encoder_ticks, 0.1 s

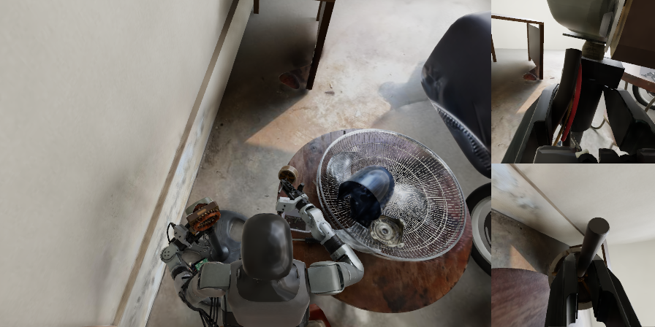R joints -27 -38 28 -10 -32 6 10, 356 -71 141, 82 53 -20, 36 -20 91, 9. L joints -5 30 16 41 -43 -30 -81, 231 226 67, 75 -66 5, -66 -74 12, 40. Camera -92 44 1149, 46 2 -89, 1 -100 -2
1740,1620,2368,1938,1683,2113,2163,9,1992,2391,2234,2512,1554,1705,1124,40

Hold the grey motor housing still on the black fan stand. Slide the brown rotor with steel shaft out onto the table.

1659,1680,2345,2054,1701,2180,2151,0,1992,2391,2234,2512,1554,1705,1124,0
